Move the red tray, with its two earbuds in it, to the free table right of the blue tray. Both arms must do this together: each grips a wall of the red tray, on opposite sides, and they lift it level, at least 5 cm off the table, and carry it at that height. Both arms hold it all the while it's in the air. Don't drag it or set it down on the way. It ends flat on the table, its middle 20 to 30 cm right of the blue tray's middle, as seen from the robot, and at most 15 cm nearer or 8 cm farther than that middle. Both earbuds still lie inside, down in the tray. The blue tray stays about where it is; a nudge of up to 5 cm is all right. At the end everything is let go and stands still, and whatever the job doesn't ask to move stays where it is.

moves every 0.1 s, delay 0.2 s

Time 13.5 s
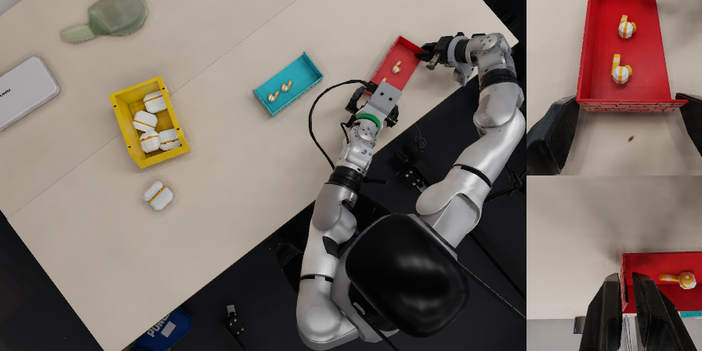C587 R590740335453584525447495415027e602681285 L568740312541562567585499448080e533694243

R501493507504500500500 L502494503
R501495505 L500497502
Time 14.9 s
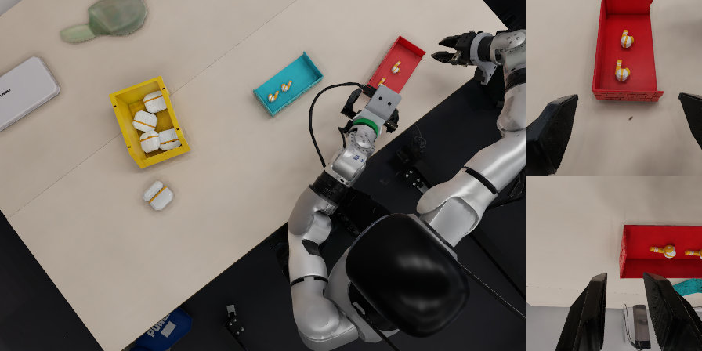C587 R596727334453583528447499415029e606669282 L565726307542560568585501447081e521698241

L500497500
L500497500
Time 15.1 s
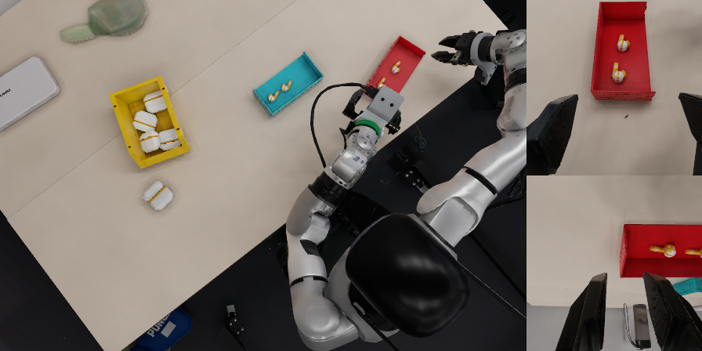C587 R596727334453583528447499415029e606669282 L565726306541561568585501447081e521698241

L500497500
L499498501
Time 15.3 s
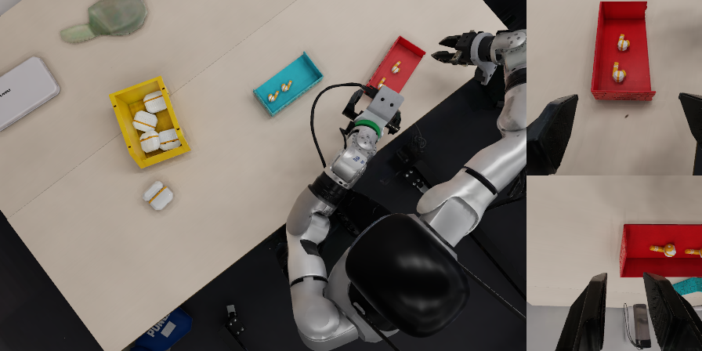C587 R596727334453583528447499415029e606669282 L565726306542560568585501447081e521698241

hold
hold
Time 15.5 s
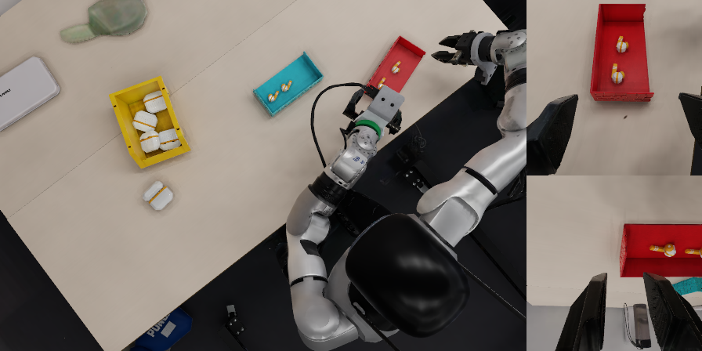C587 R596727334453583529447499415029e606669282 L565725306542560568585500447081e521698241

hold
hold
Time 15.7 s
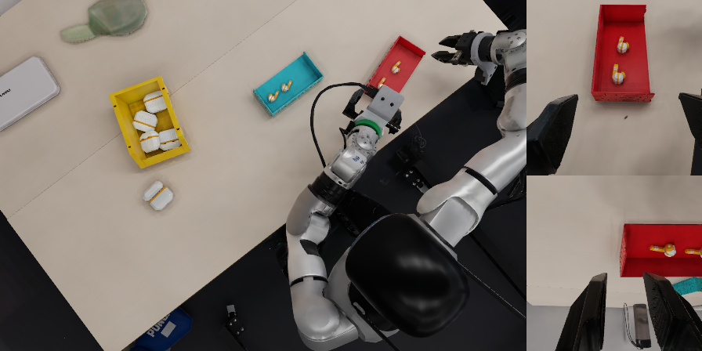C587 R596727334453583529447499415029e606669282 L565725307542560568585500448081e521698241

hold
hold
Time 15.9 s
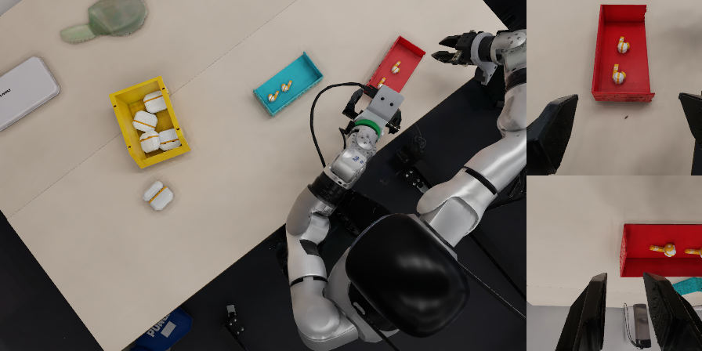C587 R596727334453583529447499415029e606669282 L565725307542560568585500448081e521698241

hold
hold
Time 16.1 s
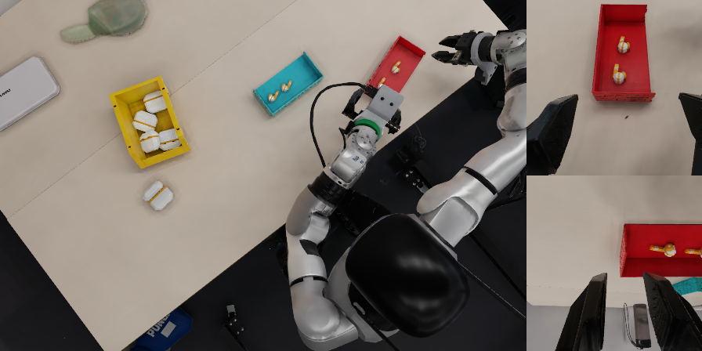C587 R596727334453583529447499415029e606669282 L565725307542560568585500448081e521698241

hold
hold
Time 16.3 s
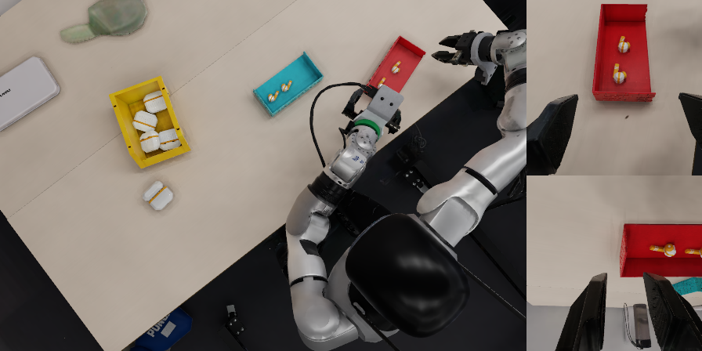C587 R596727334453583529447499415029e606669282 L565725307542560568585500448081e521698241

hold
hold
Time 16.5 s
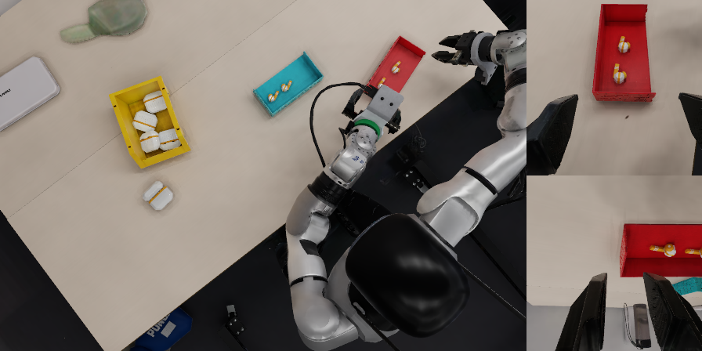C587 R596727334453583529447499415029e606669282 L565725307542560568585500448081e521698241

hold
hold
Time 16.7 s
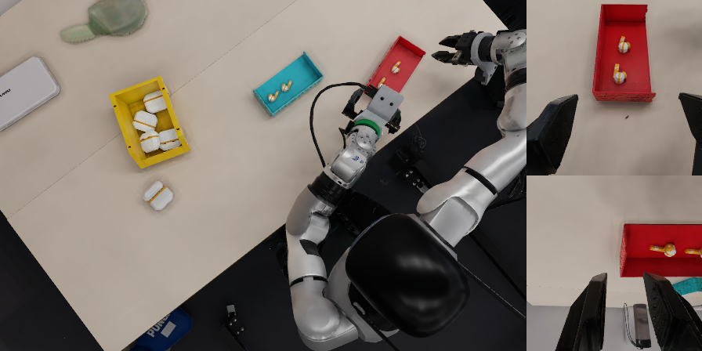C587 R596727334453583529447499415029e606669282 L565725307542560568585500448081e521698241

done
